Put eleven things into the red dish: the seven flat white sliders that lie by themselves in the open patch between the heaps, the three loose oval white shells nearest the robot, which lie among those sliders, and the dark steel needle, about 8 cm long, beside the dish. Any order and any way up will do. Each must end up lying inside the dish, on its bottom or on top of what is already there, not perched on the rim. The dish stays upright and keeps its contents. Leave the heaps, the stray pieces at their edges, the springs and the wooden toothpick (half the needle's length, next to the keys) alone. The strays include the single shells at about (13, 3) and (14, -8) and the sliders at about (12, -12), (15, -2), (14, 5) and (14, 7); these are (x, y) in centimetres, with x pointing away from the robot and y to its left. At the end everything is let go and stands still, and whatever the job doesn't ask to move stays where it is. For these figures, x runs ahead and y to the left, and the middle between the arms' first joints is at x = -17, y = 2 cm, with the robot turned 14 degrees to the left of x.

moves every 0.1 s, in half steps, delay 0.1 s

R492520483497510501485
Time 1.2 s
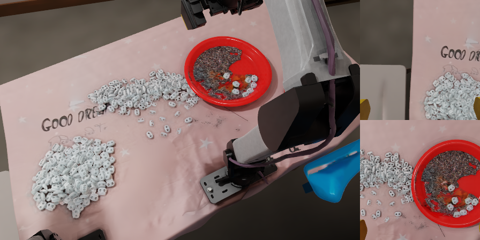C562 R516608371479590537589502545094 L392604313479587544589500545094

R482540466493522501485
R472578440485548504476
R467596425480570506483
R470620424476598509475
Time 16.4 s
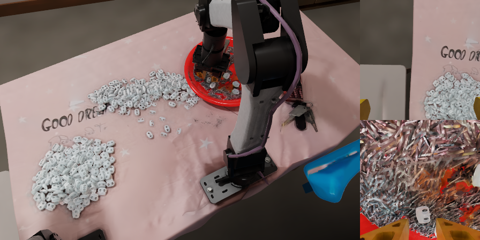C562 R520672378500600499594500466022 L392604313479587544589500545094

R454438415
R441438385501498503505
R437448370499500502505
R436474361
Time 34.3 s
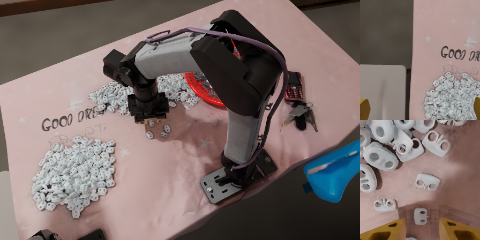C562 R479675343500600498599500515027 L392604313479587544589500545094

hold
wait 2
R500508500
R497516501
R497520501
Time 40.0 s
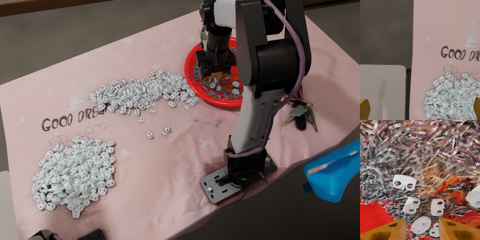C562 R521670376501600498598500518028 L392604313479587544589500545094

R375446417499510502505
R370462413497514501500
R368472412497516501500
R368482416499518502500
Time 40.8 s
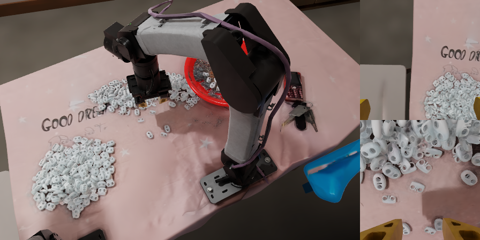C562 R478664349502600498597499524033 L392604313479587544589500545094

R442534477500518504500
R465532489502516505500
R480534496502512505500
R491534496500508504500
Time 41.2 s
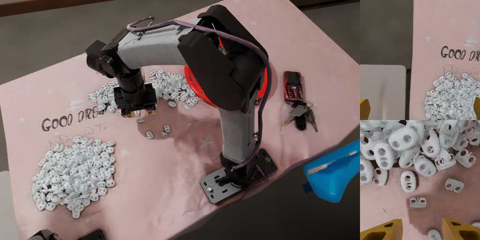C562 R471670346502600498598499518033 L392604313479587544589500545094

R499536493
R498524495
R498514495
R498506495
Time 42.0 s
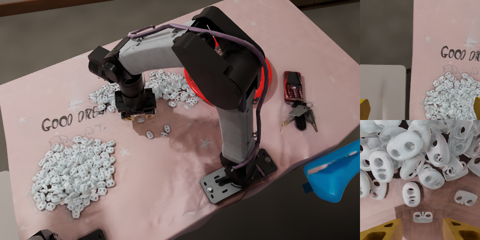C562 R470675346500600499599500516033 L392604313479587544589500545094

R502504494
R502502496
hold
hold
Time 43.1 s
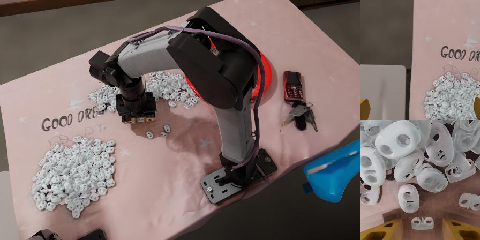C562 R470677345501600498599500515033 L392604313479587544589500545094

R503512499502500501476
R503512499500500500476
R506512501501500498487
R504512500501500498494
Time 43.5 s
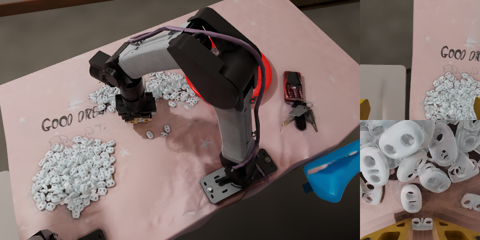C562 R470677345500600498599501515016 L392604313479587544589500545094

R506512501501500498494
R506512501501500498494
R506496501
R506482501
R504466500
R504450500
R501452503
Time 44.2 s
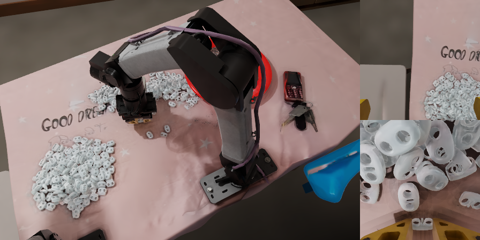C562 R471677344501600497599499515016 L392604313479587544589500545094

R496456505
R496464505
R496468505
R492468508505500504490
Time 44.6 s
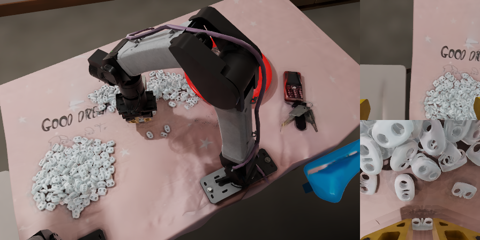C562 R471675344503600496599498515016 L392604313479587544589500545094

R492468509506500507490
R492472508504500506490
R496482505503500503504
R501494503
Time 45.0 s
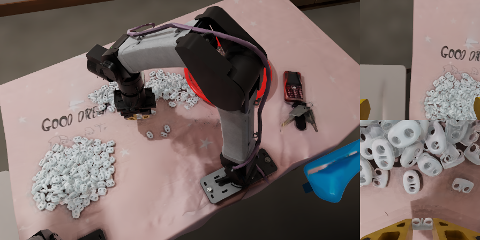C562 R470672345500600498599500515016 L392604313479587544589500545094

R502502501501500498490
R502504501
R501504503
R502504501
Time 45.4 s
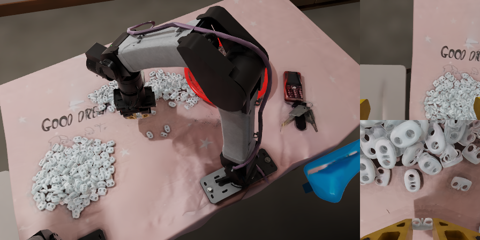C562 R470671345500600498599500515016 L392604313479587544589500545094

R500504500500500500504
R500504500500500500490
R500504500500500500494
R500504500500500500494
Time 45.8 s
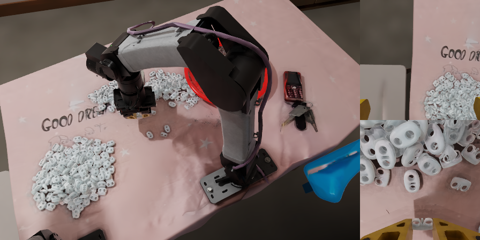C562 R470671345500600498599500515016 L392604313479587544589500545094

R500504500500500500494
hold
R517492512500498500490
R533480523500496500490
R564468543498492499490
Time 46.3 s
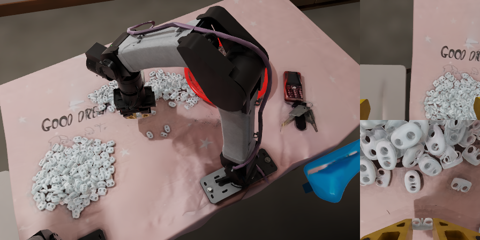C562 R471671345500600498599500516016 L392604313479587544589500545094

R592460560498488499490
R615464567499482497490
R625472568497476497490
R629486569495470496490
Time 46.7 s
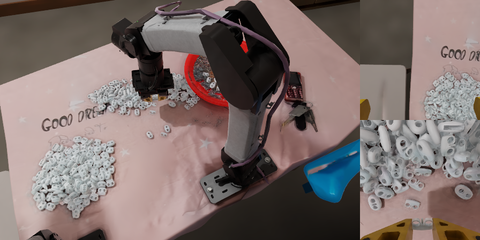C562 R484665357499600500599501515016 L392604313479587544589500545094

R628494571495468496490
R625504570496464498490
R619510572496464498490
R604522567498464499490
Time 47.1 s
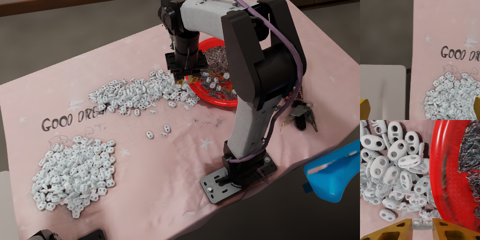C562 R505664370500600499598501521016 L392604313479587544589500545094

R589532565498466499490
R563538556499468502490
R545538548501472503490
R522530536503478503490
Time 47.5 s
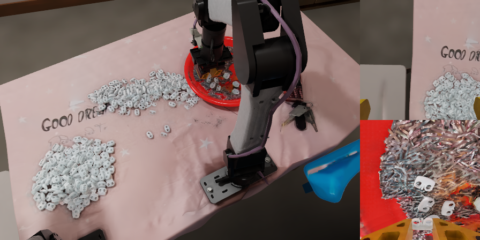C562 R521670379501600496595500531016 L392604313479587544589500545094

R509522526503482503490
R501512518503488503514
R500508511501492503511
R499506506500496504509
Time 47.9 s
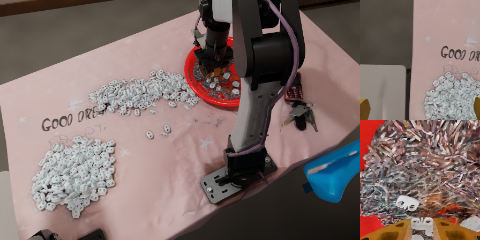C562 R523673382501600498593500537022 L392604313479587544589500545094

R500506504
R501506503
R499506502
R486490487497496501500
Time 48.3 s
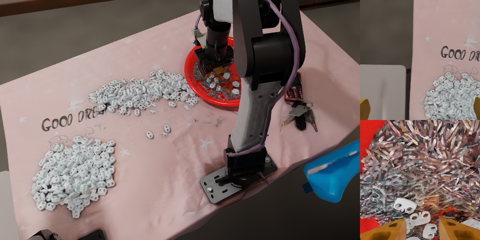C562 R523673383501600499592500538027 L392604313479587544589500545094

R472470475
R446452444499492502500
R422434418499490502500
R403434392501490503500
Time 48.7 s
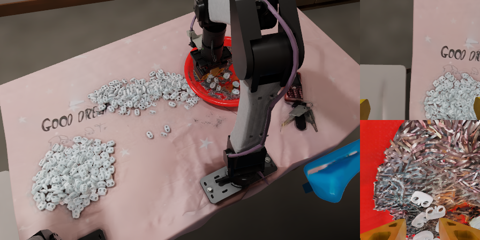C562 R519670379501600498591500542027 L392604313479587544589500545094

R398446375497492501500
R398468364494496499500
R400480363494498499500
R403492368494500499500
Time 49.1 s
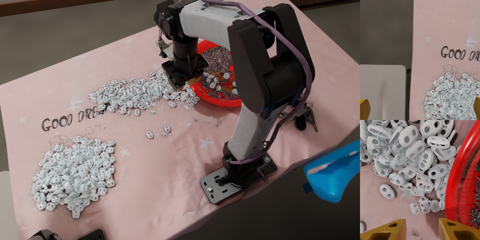C562 R500662362501600500584500554027 L392604313479587544589500545094

R401498372496502500500
R413508388497504501500
R427518403498504499500
R449530432498506499500
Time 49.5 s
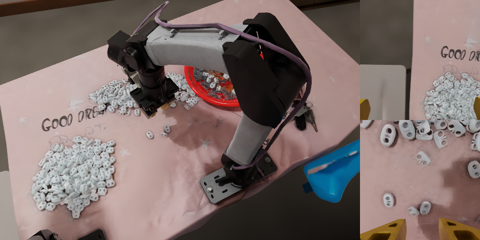C562 R482662342501600499578500562027 L392604313479587544589500545094

R462538453498508499500
R483542473500508500500
R493542486499508502500
R501538492499506502500
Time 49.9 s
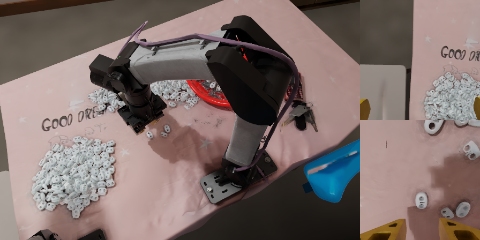C562 R477668334502600498579500562027 L392604313479587544589500545094

R500534496
R497522497
R497512497
R499506497
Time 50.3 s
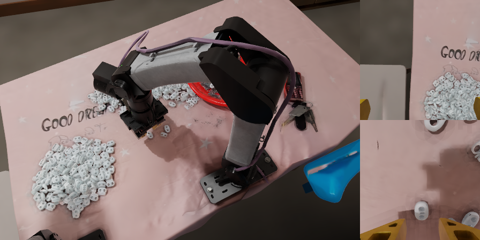C562 R477672334502600498579500561027 L392604313479587544589500545094

R502504494
R505504493
R505504493
R504502495
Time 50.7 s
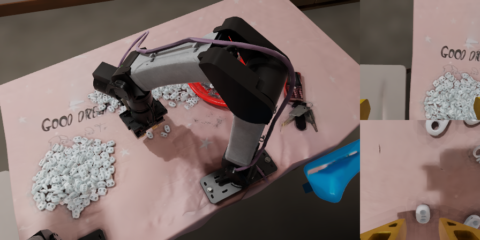C562 R477672334501600498579500561027 L392604313479587544589500545094

hold
hold
hold
hold
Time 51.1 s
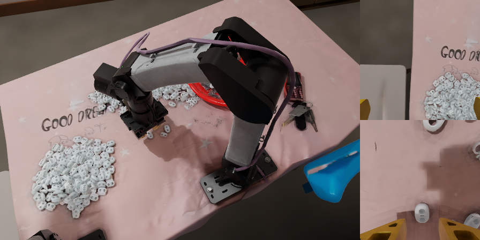C562 R477673334501600498580500560027 L392604313479587544589500545094

hold
R499508497
R500518496502498501500
R500524496
R499524497
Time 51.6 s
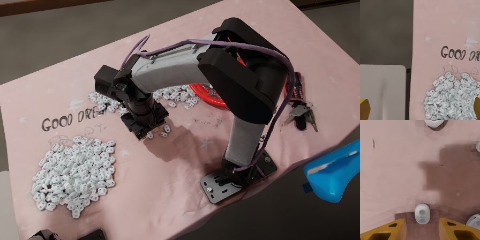C562 R478674333502600498580500560027 L392604313479587544589500545094

R495520502
R495520502
R497518501
R503518499
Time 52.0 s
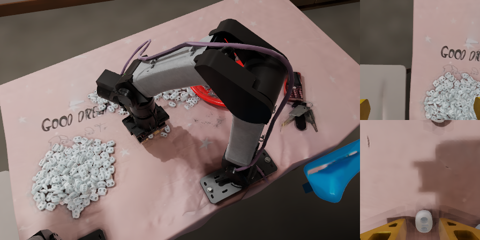C562 R478677333501600498580501560027 L392604313479587544589500545094

R502512501500498500481
R500510500501498498481
R502510501501498498490
R500510500
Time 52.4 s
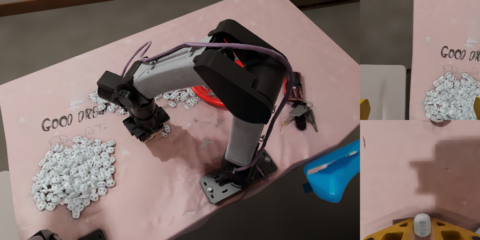C562 R478678333501600499580500560012 L392604313479587544589500545094

R500510500
R501510498
R501494498
R501480498
R501464498
R498448499
R497450503
R494458504
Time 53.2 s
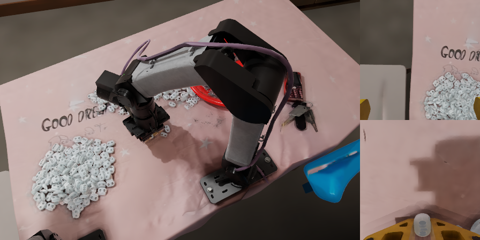C562 R478676332503600498579499561012 L392604313479587544589500545094

R497468503
R497472503
R494472504
R491472505
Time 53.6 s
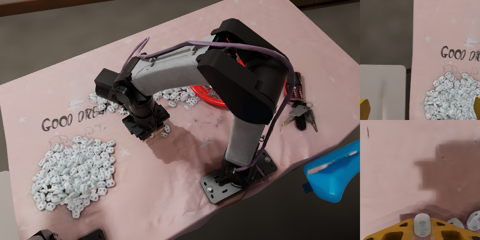C562 R479674332503600497579499561012 L392604313479587544589500545094

R491476505
R494484504
R500494500
R502500501
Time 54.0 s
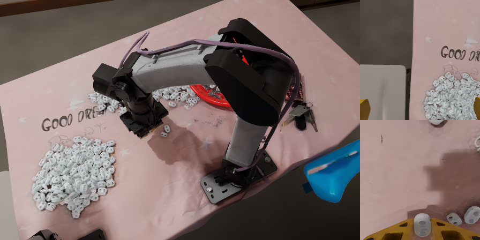C562 R478671333501600499579500561012 L392604313479587544589500545094

hold
hold
hold
R515488515499502502490
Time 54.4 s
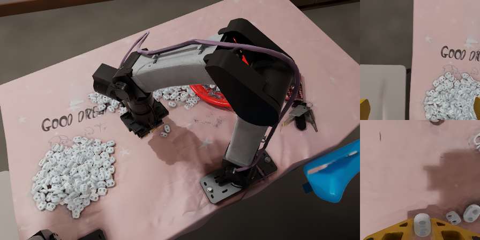C562 R478671333501600498579500561012 L392604313479587544589500545094

R530474526
R563464551500506500490
R587460566
R610468578499504497490
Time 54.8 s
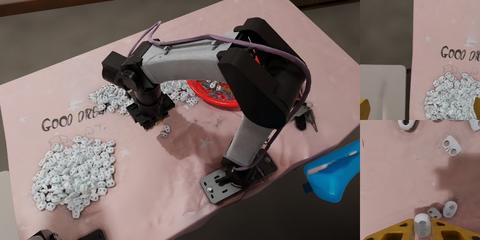C562 R483667338499600499582501558012 L392604313479587544589500545094

R623478582497500497490
R629492585496498494490
R628504582495494496490
R623514584495492496490
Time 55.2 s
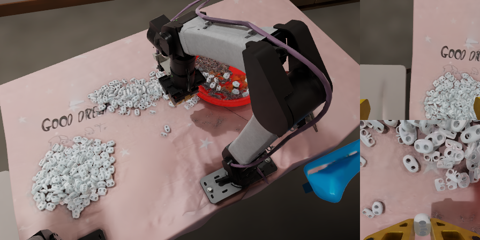C562 R503662354499600499587501549012 L392604313479587544589500545094

R618520589497490497504
R603532584496490498490
R592540579498490499500
R567546562500490500490
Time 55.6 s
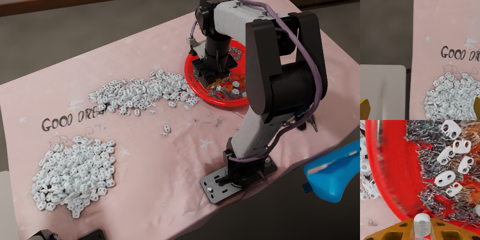C562 R523665367500600497589502546012 L392604313479587544589500545094

R550550550503490499490
R527544534503492499490
R514536523503494499490
R507528514500496500514
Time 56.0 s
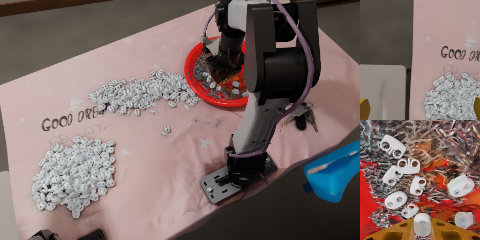C562 R530670374499600498588501548012 L392604313479587544589500545094

R507522505498498499512
R504520500498500499509
R503518497
R503518497
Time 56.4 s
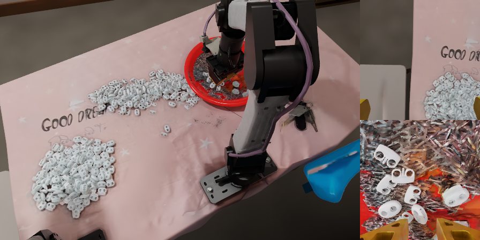C562 R531671376499600499587501550023 L392604313479587544589500545094

R504518495
R489500480
R475480467
R442460442496506498506
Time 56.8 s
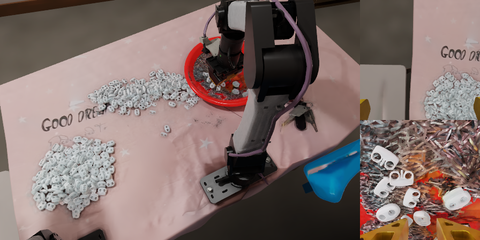C562 R530672375500600499587501550023 L392604313479587544589500545094

R416442422498510499506
R393446399498514499505
R388458386498520499500
R387482379494526498500
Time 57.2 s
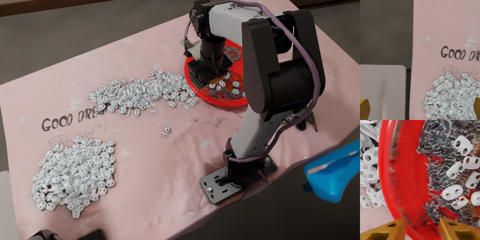C562 R515665365499600500585500552029 L392604313479587544589500545094

R387494379494530498500
R403508397496534498500
R416516411498536499500
R441524440499534502500
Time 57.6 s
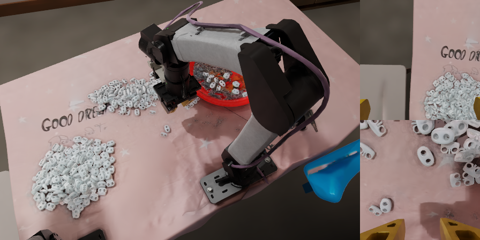C562 R496665346501600498586500550029 L392604313479587544589500545094

R454532460501532503500
R476540481501524503500
R489542491502518501500
R494536498503512503500
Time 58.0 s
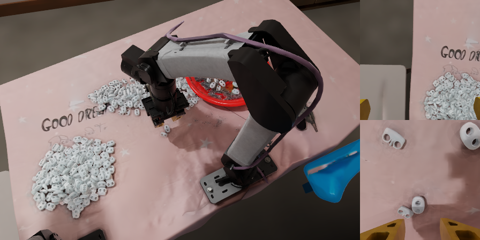C562 R490670339502600497591500541029 L392604313479587544589500545094

R494530499503508503500
R491518500503504503500
R491508500
R493504501
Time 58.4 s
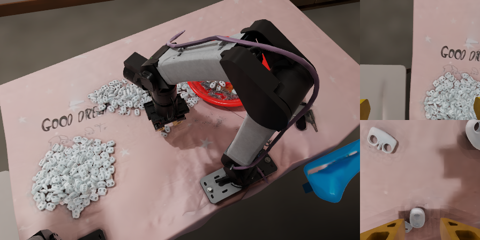C562 R490674339501600497593500538029 L392604313479587544589500545094

R496502498
R497502497
R500502496
R500502496
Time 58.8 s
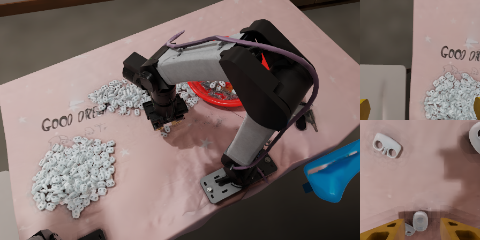C562 R489674340500600498593501538029 L392604313479587544589500545094

hold
hold
hold
hold
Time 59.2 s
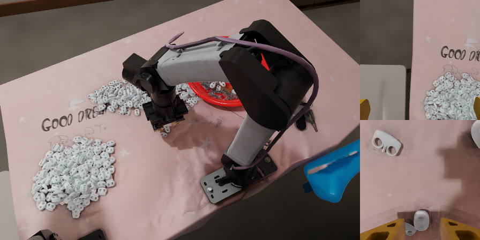C562 R489675339500600498593501537029 L392604313479587544589500545094

R497508501500502500500
R495514502500504500500
R495518502
R497518501
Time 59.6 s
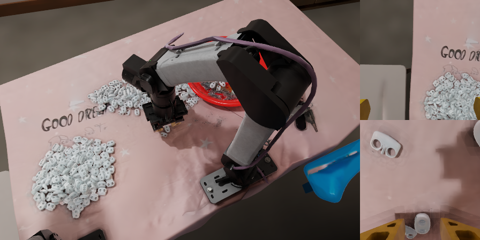C562 R489676339500600498593500536029 L392604313479587544589500545094

R500514500
R501512498
R500510500502502501478
R503510499500500500478
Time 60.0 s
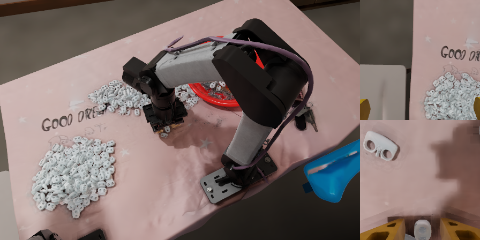C562 R489677339500600498594500535024 L392604313479587544589500545094

R505510498500500500489
R505510498
R505510498
R505510498
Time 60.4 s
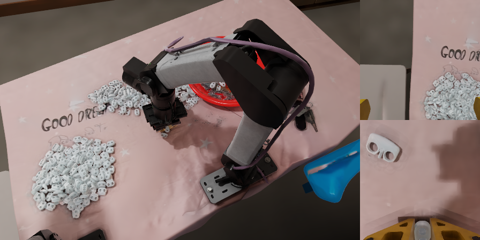C562 R489677339500600498594501535012 L392604313479587544589500545094

R505494498
R505478498
R503464499
R503448499
R496450505
R496462505
R499478502
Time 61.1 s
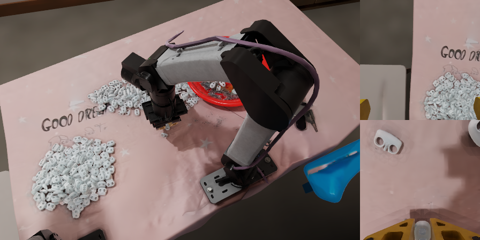C562 R489673339500600498594500535012 L392604313479587544589500545094

R500484500
R497484503
R496484505
R496486505
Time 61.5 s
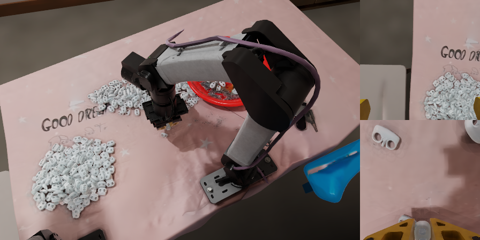C562 R490673338501600497594500535012 L392604313479587544589500545094

R496488505
R497494503
hold
hold
